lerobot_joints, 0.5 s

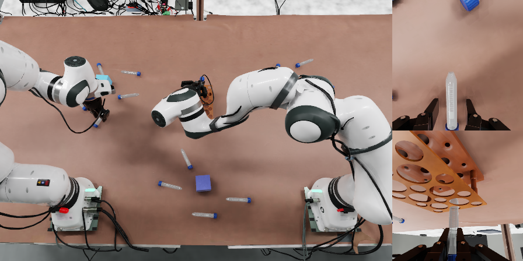R joints 46 56 27 -78 -81 94 -49, 489 4 104, 73 -43 -53, 49 87 -2, 13. L joints -4 12 -5 -152 13 152 6, 357 486 18, -19 10 -98, -45 -89 0, 42. Camera -91 18 1045, 35 1 -94, 0 -100 -1
{"right_j1.pos": 46.1, "right_j2.pos": 55.7, "right_j3.pos": 26.6, "right_j4.pos": -78.4, "right_j5.pos": -81.5, "right_j6.pos": 94.5, "right_j7.pos": -49.2, "right_grip.pos": 15, "left_j1.pos": -3.5, "left_j2.pos": 11.9, "left_j3.pos": -4.8, "left_j4.pos": -152.3, "left_j5.pos": 12.9, "left_j6.pos": 152.4, "left_j7.pos": 6.1, "left_grip.pos": 47}

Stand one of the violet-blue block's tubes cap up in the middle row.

{"right_j1.pos": 46.6, "right_j2.pos": 58.3, "right_j3.pos": 26.0, "right_j4.pos": -76.8, "right_j5.pos": -82.2, "right_j6.pos": 95.2, "right_j7.pos": -48.1, "right_grip.pos": 0, "left_j1.pos": -3.6, "left_j2.pos": 12.1, "left_j3.pos": -4.7, "left_j4.pos": -152.3, "left_j5.pos": 13.0, "left_j6.pos": 152.8, "left_j7.pos": 6.1, "left_grip.pos": 47}
